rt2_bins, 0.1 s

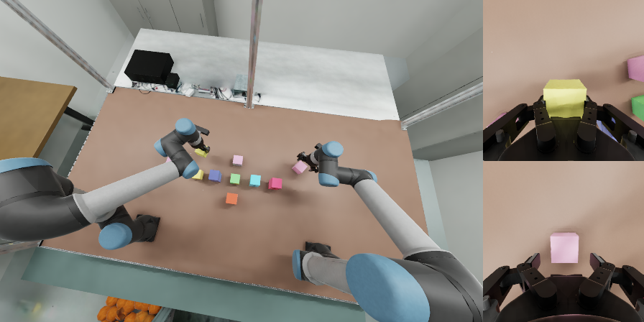R 523 -398 106, 0 0 -100, -60 -80 -1, 85. L 519 258 132, -1 1 -100, -26 -97 0, 51. Camera 250 -34 959, 27 4 -96, 15 -99 0

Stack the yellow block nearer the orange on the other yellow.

0 128 128 128 128 128 128 0 105 133 131 128 127 140 221
